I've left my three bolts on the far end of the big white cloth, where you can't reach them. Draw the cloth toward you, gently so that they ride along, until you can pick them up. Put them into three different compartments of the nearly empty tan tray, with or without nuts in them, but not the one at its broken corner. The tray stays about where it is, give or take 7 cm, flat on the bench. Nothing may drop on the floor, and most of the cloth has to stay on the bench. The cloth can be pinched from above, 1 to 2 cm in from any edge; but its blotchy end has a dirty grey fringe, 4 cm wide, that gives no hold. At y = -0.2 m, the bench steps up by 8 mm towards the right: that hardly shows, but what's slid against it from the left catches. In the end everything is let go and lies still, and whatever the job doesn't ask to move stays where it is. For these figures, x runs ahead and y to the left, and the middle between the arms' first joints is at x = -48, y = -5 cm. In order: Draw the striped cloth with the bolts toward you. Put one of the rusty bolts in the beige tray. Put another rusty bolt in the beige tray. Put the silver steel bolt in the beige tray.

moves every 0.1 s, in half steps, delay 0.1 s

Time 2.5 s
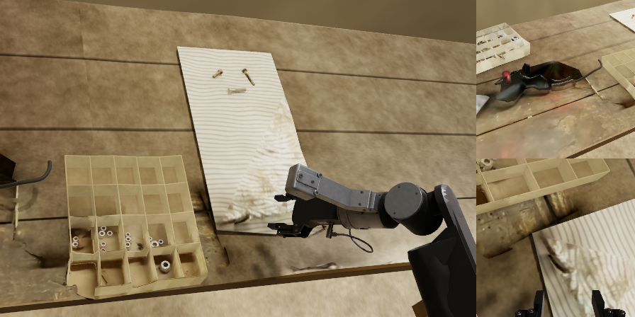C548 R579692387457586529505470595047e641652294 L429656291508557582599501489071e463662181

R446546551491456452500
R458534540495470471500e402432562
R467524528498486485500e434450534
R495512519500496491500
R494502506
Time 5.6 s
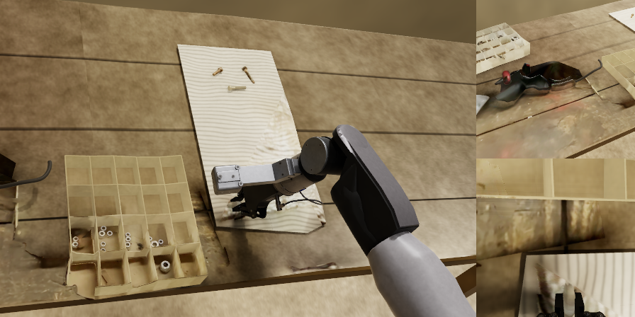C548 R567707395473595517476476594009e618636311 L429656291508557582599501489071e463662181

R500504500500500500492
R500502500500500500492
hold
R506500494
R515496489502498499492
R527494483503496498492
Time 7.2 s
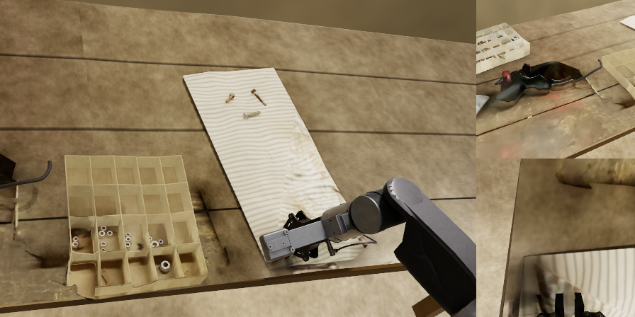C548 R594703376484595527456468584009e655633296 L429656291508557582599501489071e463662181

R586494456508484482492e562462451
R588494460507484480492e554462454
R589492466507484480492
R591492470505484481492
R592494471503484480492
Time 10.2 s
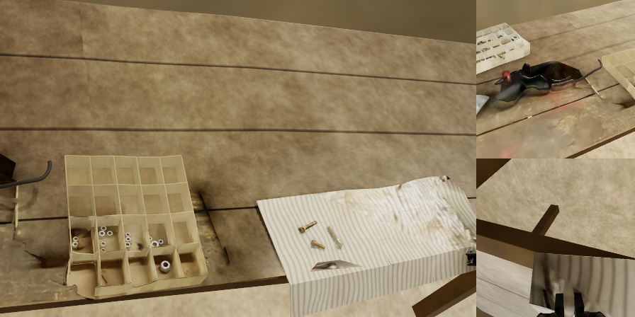C548 R706703395530576558410542492009e670626282 L429656291508557582599501489071e463662181

R513498523502492495492
R507498512
R503498505
R497498504
R499498503
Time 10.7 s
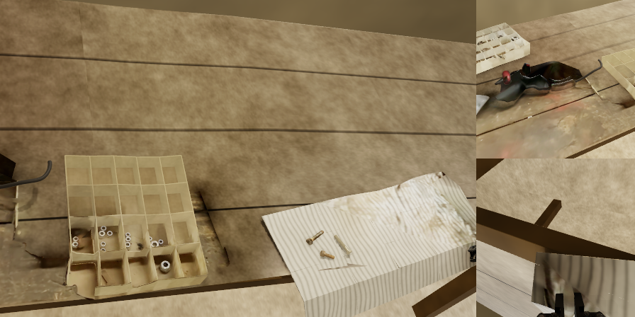C548 R708703397530575559411545489009e668627285 L429656291508557582599501489071e463662181

R499498503
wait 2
R496500500500504500492
R493500499497506499492
R486500499494508501492
R482498501494510501492
R478498501494512501492
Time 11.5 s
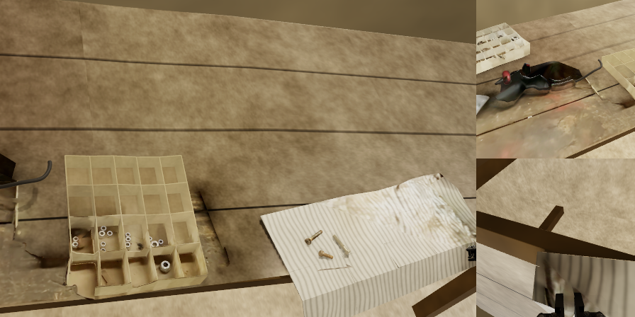C548 R707703397534576555411545492009e667628287 L429656291508557582599501489071e463662181

R475500500492512502492
R471500502492514502492
R471498502492514502492
R469498502490514503492
R470500501490514503492
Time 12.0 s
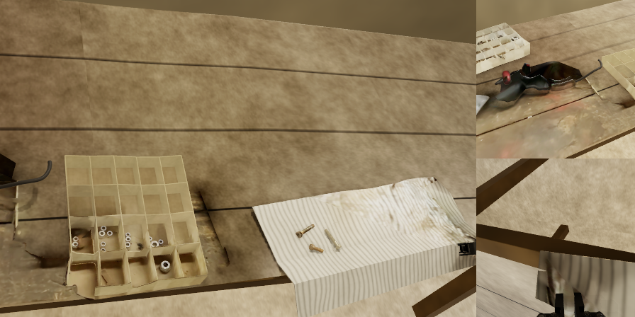C548 R702703395540581543410544501009e662628292 L429656291508557582599501489071e463662181

R474498503494512501492
R478500501494510501492
R482500501495508503492
R485500502497508502492
R489500501
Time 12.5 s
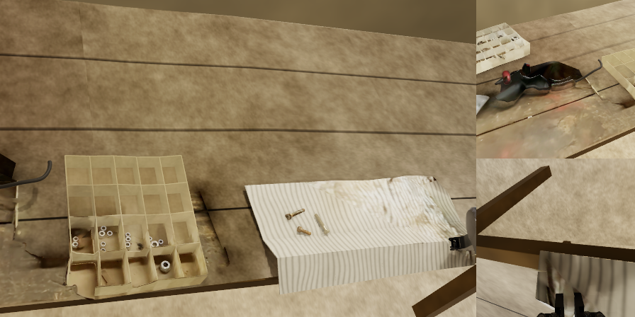C548 R698703395543583535411544506009e657629296 L429656291508557582599501489071e463662181

R494500501
hold
hold
hold
hold
R497498499498500501528
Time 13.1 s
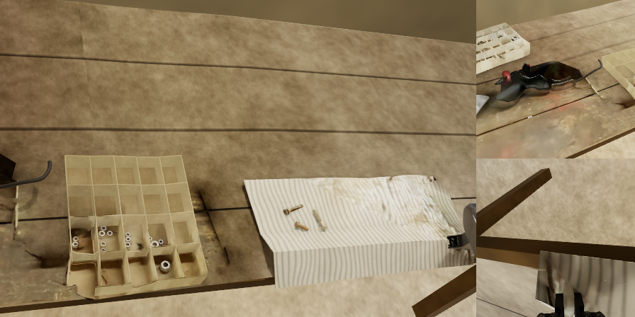C548 R697703396544583535411544507009e656629297 L429656291508557582599501489071e463662181

R499498498500500500528
R495482496500500500522
R495470491500500500506
R480444488503508505500
R464428486503516510500
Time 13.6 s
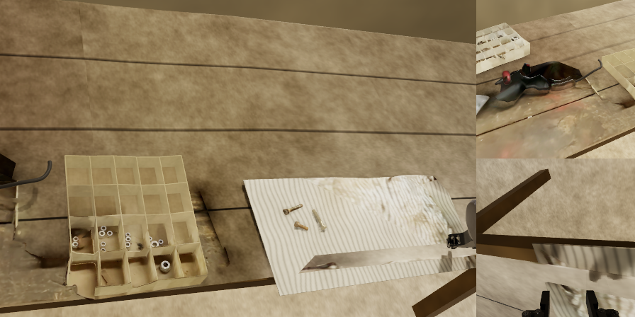C548 R694697394543584533410542509035e657628296 L429656291508557582599501489071e463662181

R425440494505522518500
R393460501506528522500e485492515
R373478507504532523500
R357488514503534526500
R348500514504534528500
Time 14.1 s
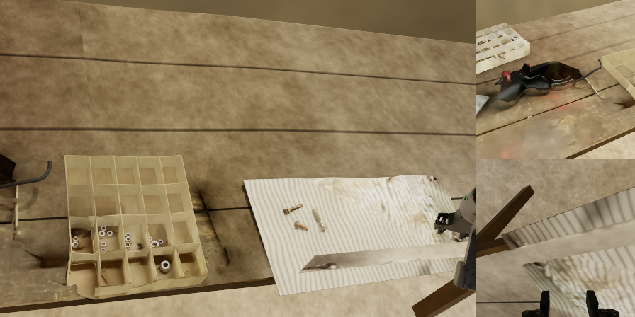C548 R671688393535590526410525535035e655627298 L429656291508557582599501489071e463662181

R357506514503530526500e456496532
R369506512505530525500e464474529
R377496514505530520500
R379494513504530519500
R374496513505530520500
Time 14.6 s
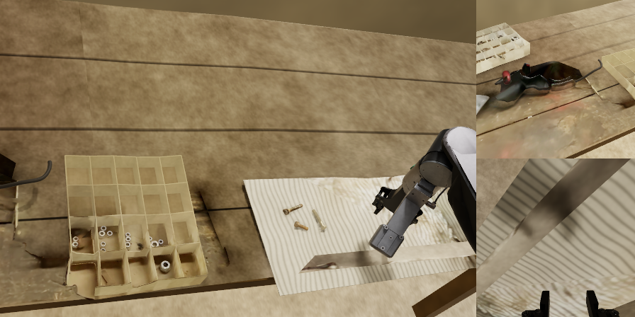C548 R639690396521595522419504559035e645625305 L429656291508557582599501489071e463662181

R377500514505530520500
R375506510503530521500
R388510508504528519500
R397514505504524519500
R423518502501516513500
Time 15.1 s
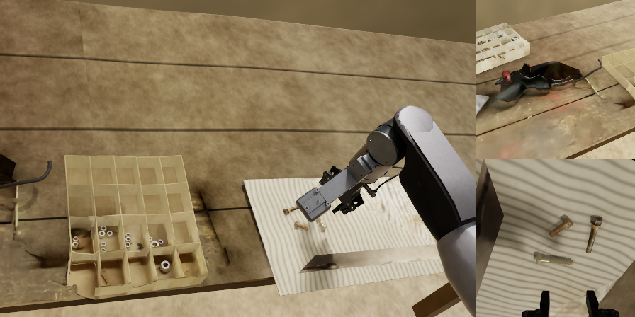C548 R609691399508597521439488578035e634623311 L429656291508557582599501489071e463662181

R443516500500510509500e474492507
R470510501500506504500e489488504
hold
R504498503
hold
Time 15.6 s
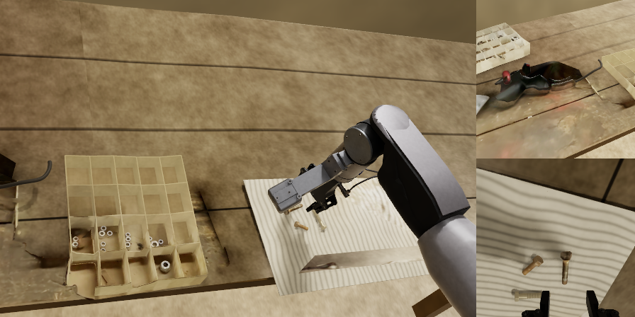C548 R599694399504598521445484582035e629623312 L429656291508557582599501489071e463662181

hold
hold
R499510503500500500485
R497522504500500500485
R497538502500498500489
R497548504
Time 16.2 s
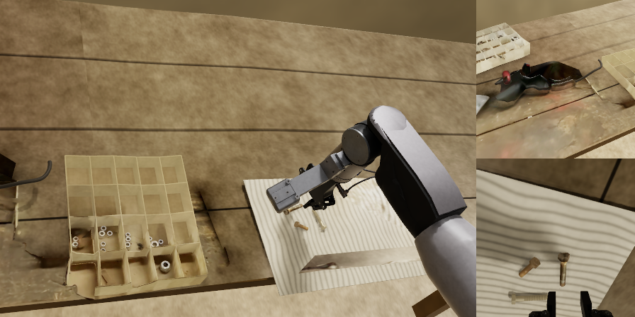C548 R599696400504597522446483582022e628624312 L429656291508557582599501489071e463662181

R501548502
R501544502
R501534502e481500504
R500526500e486496503
R508510502
